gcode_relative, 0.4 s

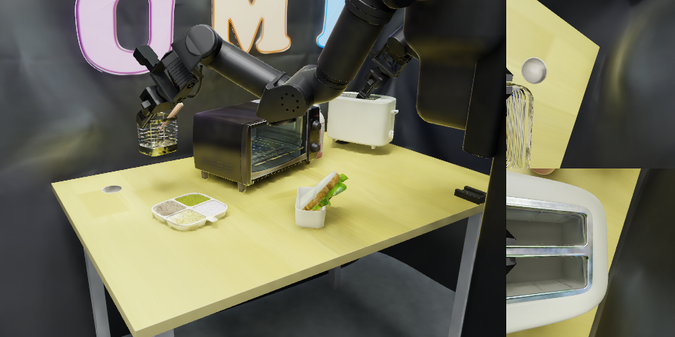R 595 -323 191, 53 20 -82, 37 -93 0, 10. L 579 499 224, 66 27 -70, 37 -93 0, 4. Camera -618 888 533, 80 -49 -34, -53 -85 0

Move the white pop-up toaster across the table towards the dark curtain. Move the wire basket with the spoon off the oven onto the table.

T1 G91 G1 X36.4 Y-27.7 Z-16.9 A0.1 B0.3 C-6.3 S0.0
T2 G91 G1 X-2.2 Y33.7 Z-83.1 A0.3 B0.2 C7.9 S0.0
